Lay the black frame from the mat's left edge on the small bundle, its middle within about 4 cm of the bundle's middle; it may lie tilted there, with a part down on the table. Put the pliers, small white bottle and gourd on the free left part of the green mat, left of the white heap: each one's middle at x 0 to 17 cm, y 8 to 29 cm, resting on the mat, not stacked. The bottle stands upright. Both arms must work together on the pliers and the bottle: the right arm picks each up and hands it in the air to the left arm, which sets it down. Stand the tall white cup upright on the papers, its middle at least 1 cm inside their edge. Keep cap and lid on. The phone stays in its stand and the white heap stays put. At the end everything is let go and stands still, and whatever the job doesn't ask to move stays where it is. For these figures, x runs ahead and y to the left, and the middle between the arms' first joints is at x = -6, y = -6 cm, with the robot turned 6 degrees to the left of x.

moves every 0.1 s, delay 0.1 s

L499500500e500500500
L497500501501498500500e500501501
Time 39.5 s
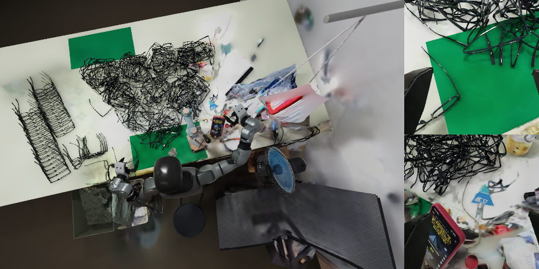C581 R537718321445560558574503567082e547706255 L395740253513558580599499485082e410739194

L494499503502496501500e501502502
L490499504503494502500e501504503
L487499505504493502500e501504504
L483499506505491502500e502506505
L479498507506489503500e502506507
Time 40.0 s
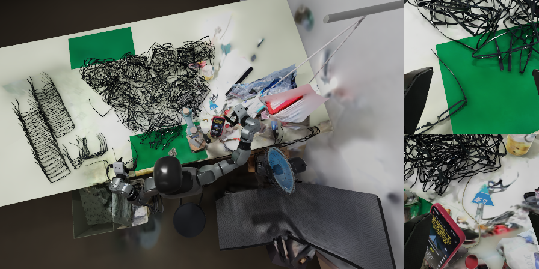C581 R537718321445560558574503567082e547706255 L391739254506555584600501492082e411740195

L477498507507487503500e502507508
L474498506507485503500e503508509
L472498506507484503500e502508510
L469498505507483503500e502509512
L468499504508481502500e503509513
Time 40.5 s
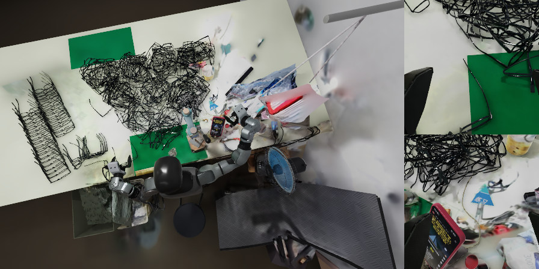C581 R537718321445560558574503567082e547706255 L380738257485545588599504515082e412744199

L466500502508479502500e504510514
L465501500507478501500e504509515
L466502499507478501500e504509517
L467504497507477500500e505509518
L468506496506476499500e505509519
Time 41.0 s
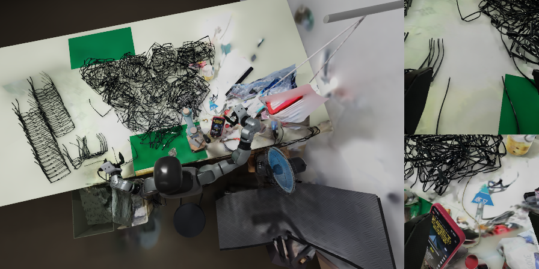C581 R537718321445560558574503567082e547706255 L366739257456535583588501547082e414748206

L469508495505476498500e504507520
L472511494505476496500e505507521
L475514493504476495500e506506521
L478515493503476495500e506505522
L482517495502477494500e507504523
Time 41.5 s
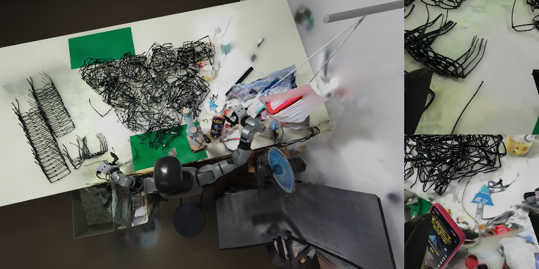C581 R537718321445560558574503567082e547706255 L353745254429533562564491577082e417752215

L486519496502478493500e507503524
L491520496501478492500e507502524
L495520497499478491500e508501525
L499520499498480490500e507499525
L504520502498482490500e508498525
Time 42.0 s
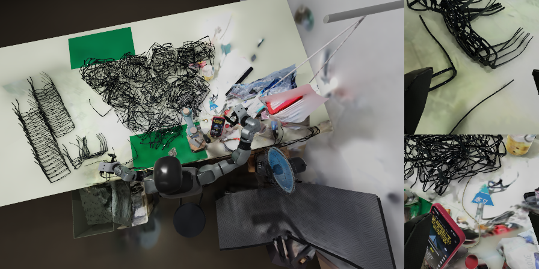C581 R537718321445560558574503567082e547706255 L347756250417544533529484594082e421753226

L508521503497483489500e509497524
L511519505496483489500e509496524
L514516506495484489500e509495523
L518514509494486489500e510494522
L520510511494488490500e510493522
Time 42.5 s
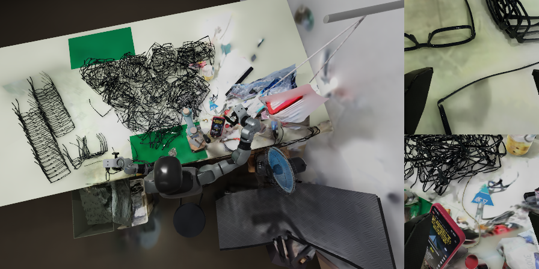C581 R537718321445560558574503567082e547706255 L352767250422562507499488599082e425752236

L521507512494490490500e510492521
L522505512493491491500e510492520
L523502512493492491500e510491519
L524499512493493492500e510491518
L523495512493493493500e509490517
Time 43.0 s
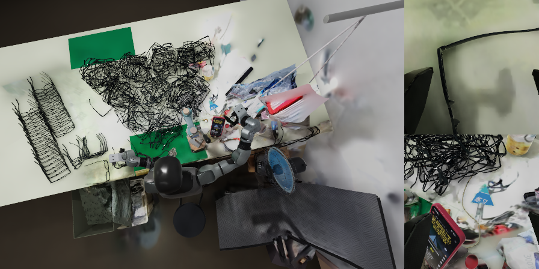C581 R537718321445560558574503567082e547706255 L363772253435574486481501598082e430749245

L523493512492495493500e509490516
L522491513493496494500e508490515
L521490513494497495500e508490513
L520489514494498496500e508491512
L517488513495498497500e507491511
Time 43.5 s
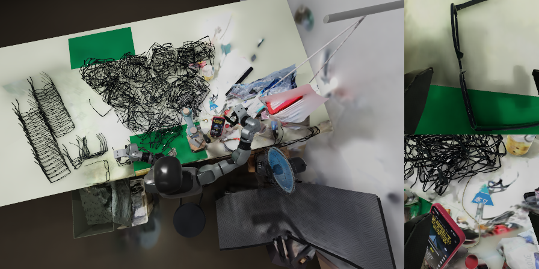C581 R537718321445560558574503567082e547706255 L374772254447579469472518594082e434745251

L515487513496499497500e506491510
L513487512497500498500e505492509
L511488511498501499500e505493508
L509489511498501500500e505494507
L506489510e503494506
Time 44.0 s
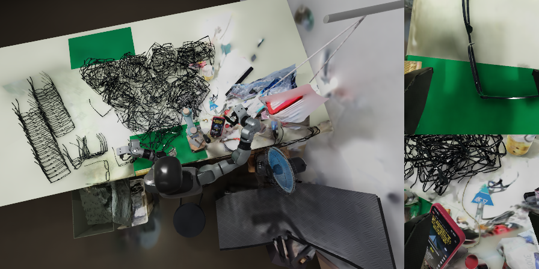C581 R537718321445560558574503567082e547706255 L380770256454580461471528591082e436743254

L503490509500501501500e502496504
L500491508e500497503
L499492507
L498492506501502502500
L498492507501502503500
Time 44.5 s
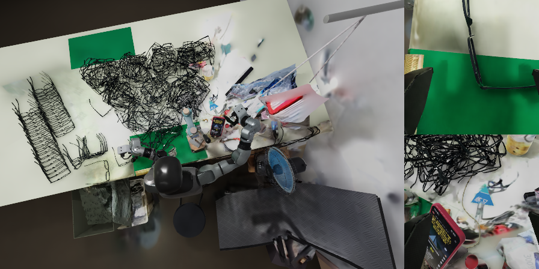C581 R537718321445560558574503567082e547706255 L382769257455580460471530591082e437742255

L498492507502501503500
L498493506502501503500
L499496504
L499497502
hold
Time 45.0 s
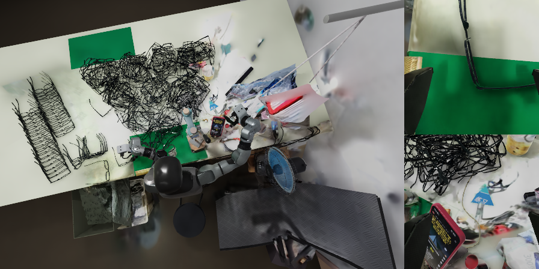C581 R537718321445560558574503567082e547706255 L381767258453579461471528592082e437741256

hold
hold
hold
L503506498502496496460
L506512497504492492460
L507514496505490491462
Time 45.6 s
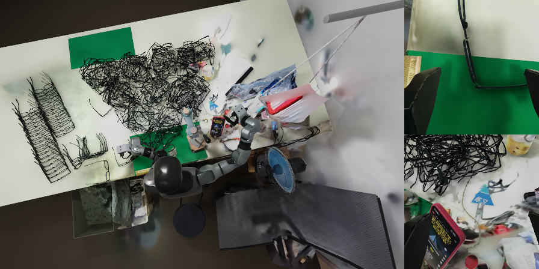C581 R537718321445560558574503567082e547706255 L382768259455581462470527592059e437740256

L507516495506489490480
L507516495506488490492e498488510
L507515496506489490500e498487510
L504516492499488499500
L500517490494487508500
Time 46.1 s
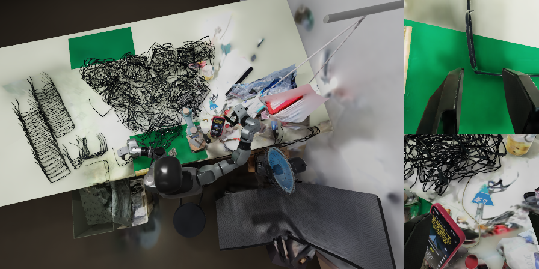C581 R537718321445560558574503567082e547706255 L385773258472589463459524588031e437736260

L498511494495491509500
L496507497496492510500e508499500
L496508496495492510500e508497502
L499507495495493507500
L498505495496495505500
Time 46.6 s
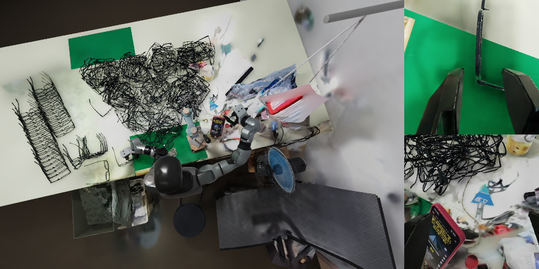C581 R537718321445560558574503567082e547706255 L384778255467582453445523580031e440738258

L499504497497496504500
L500503499498498503469
L501502499499499501469e502497502
L500501499499500500483e502497502
L501502498
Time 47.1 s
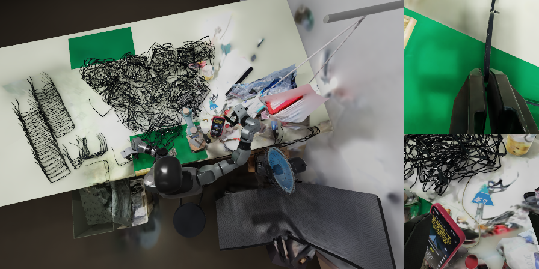C581 R537718321445560558574503567082e547706255 L384779255464579450440522577003e441738258

L502503497
L502502498
L500496499497501501498
L499490500496502503498
L498485500495502505498
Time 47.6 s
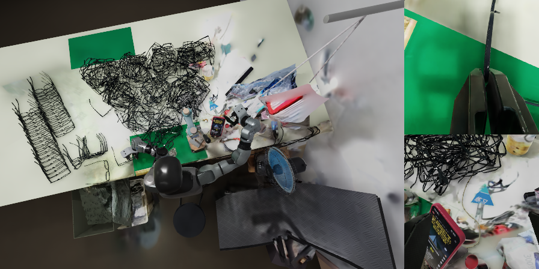C581 R537718321445560558574503567082e547706255 L384779255464578449441523577003e441737259

L497487502497502505498
L495485503497502506498e505492505
L494482504497502507498e505490506
L494480503497502508498
L495485501498501506498
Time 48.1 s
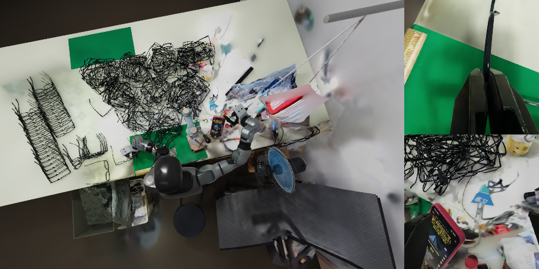C581 R537718321445560558574503567082e547706255 L383774255458572445443526578003e443735260

L496490502500500504498
L497493504502500503498
L497494504502500503498
L497494504502500503498
L497495504
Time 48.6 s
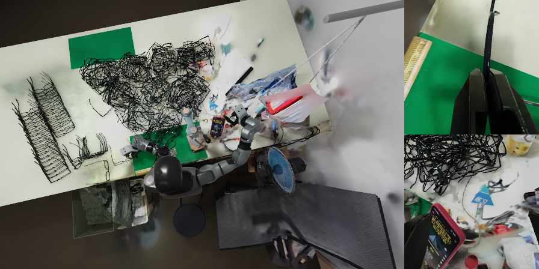C581 R537718321445560558574503567082e547706255 L383772255455570444443526578003e444735260

L498496503
L499498501
hold
hold
hold
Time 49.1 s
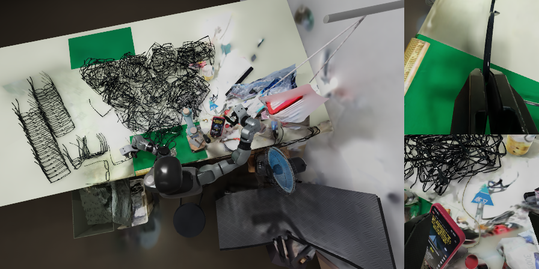C581 R537718321445560558574503567082e547706255 L382771256454570445442523578003e443734261

hold
L496490506499502499498e495494504
L490468516495505498498e488482512
L485448521491508497498e481471518
L487450515490507498498e483473514
L494473505492505498498e491486507
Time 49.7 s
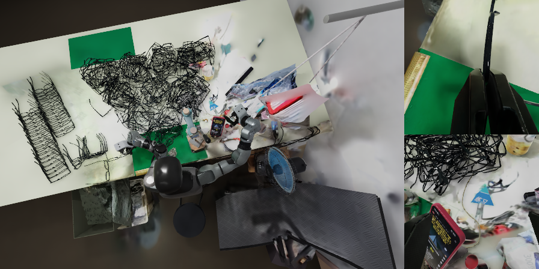C581 R537718321445560558574503567082e547706255 L378758261452568445446527580003e440729264

L499491500496503499498
L500499500
hold
hold
L495501501e496501500
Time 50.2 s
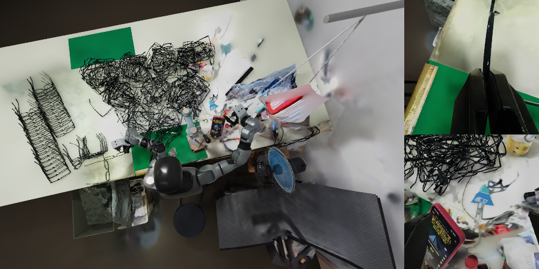C581 R537718321445560558574503567082e547706255 L377754262451566443449531580003e437726265

L483505500501502503498e489505498
L466511499503505506498e480510495
L449515498505508510498e471515490
L436515496506511513498e463518485
L429514493505514514498e460519479
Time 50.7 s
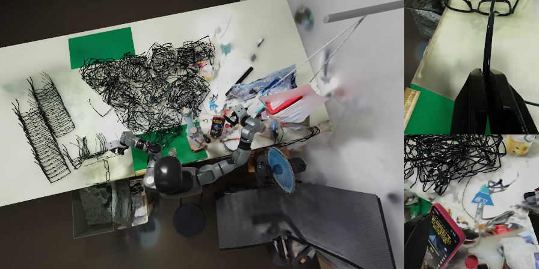C581 R537718321445560558574503567082e547706255 L363757259442562447451525583003e430729263

L427510489504517515498e458517474
L429506485503519514498e460514470
L435501483501519513498e463510467
L443497482500518511498e467505467
L454496483499516509498e473502470
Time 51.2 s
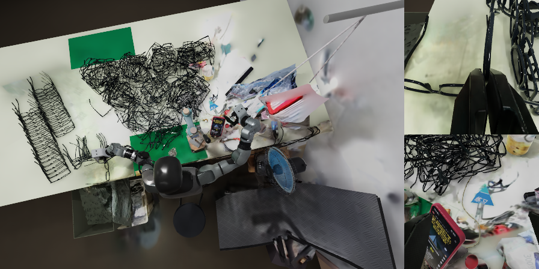C581 R537718321445560558574503567082e547706255 L332760251419547465468515594003e412736251

L466495486499513506498e480499476
L479497490500508503498e488499485
L490498494501504502498e494499493
L496499496
L498498493
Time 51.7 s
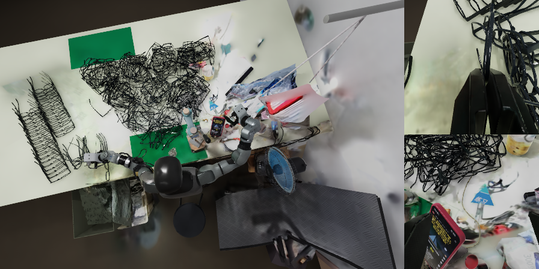C581 R537718321445560558574503567082e547706255 L321759248411541478483515597003e405736243

L498498492
L498498492
L498499492
L498498493
L498498496
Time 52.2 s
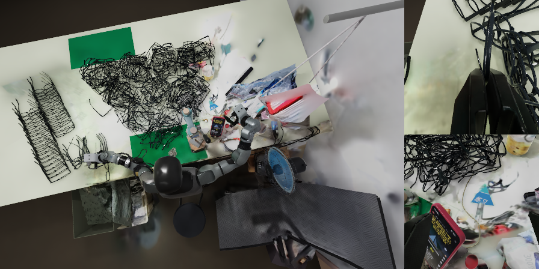C581 R537718321445560558574503567082e547706255 L320759247411541479483514598003e405736243

L499498498
L499499499
L500500500
hold
L499505499
L497511498500501499498
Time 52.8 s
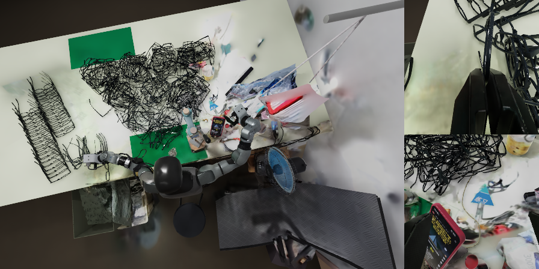C581 R537718321445560558574503567082e547706255 L320758246411540478482514597003e404736242

L496515498
L496517500501502499498
L496518501502503499498
L498514501502502499498
L498512501
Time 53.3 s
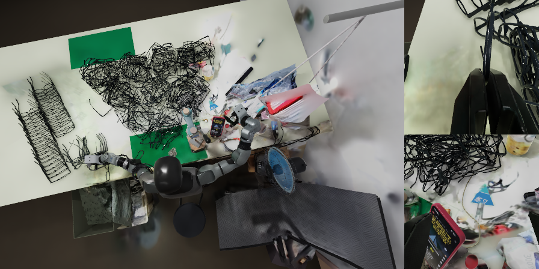C581 R537718321445560558574503567082e547706255 L318764245411540479484515597003e402735240

L498512500501501499498
L499510500
L501509502
L502510502
L502510501501501498520
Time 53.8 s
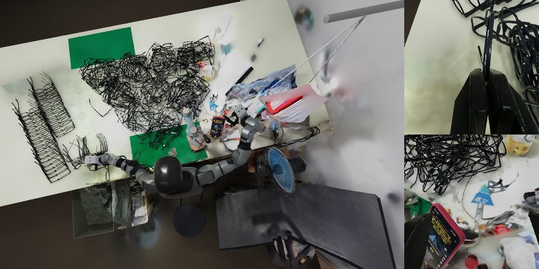C581 R537718321445560558574503567082e547706255 L316765244410539481485515598003e400733238

L503509502501501497520
L503506501501501498514
L502503501
L501502500
L501502501
